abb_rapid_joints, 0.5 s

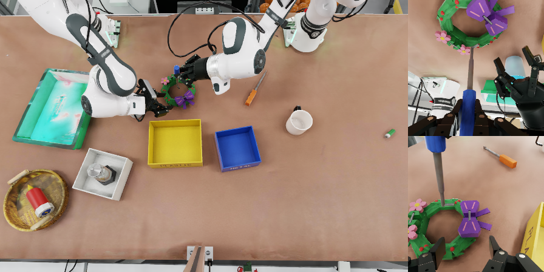R joints 6 23 23 -127 54 130 -136, 376 -141 90, -39 64 -67, 86 51 -1, 66. L joints -52 18 -1 -117 -79 136 -69, 320 -79 218, -27 -76 -60, 96 -26 -10, 20. Camera 860 33 1039, -32 -1 -95, 0 100 -1
T_ROB_R: MoveAbsJ [5.8,23.4,23.4,-127.1,54.5,130.1,-136.0], vmax, fine, tool0;
T_ROB_R: g_MoveTo 65.7;
T_ROB_L: MoveAbsJ [-51.6,17.6,-1.1,-117.2,-79.5,135.9,-68.7], vmax, fine, tool0;
T_ROB_L: g_MoveTo 19.9;

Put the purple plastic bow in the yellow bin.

T_ROB_R: MoveAbsJ [6.0,24.5,24.2,-126.9,55.1,131.5,-136.2], vmax, fine, tool0;
T_ROB_R: g_MoveTo 65.6;
T_ROB_L: MoveAbsJ [-51.5,18.3,-1.1,-117.6,-80.9,135.9,-67.5], vmax, fine, tool0;
T_ROB_L: g_MoveTo 0.2;
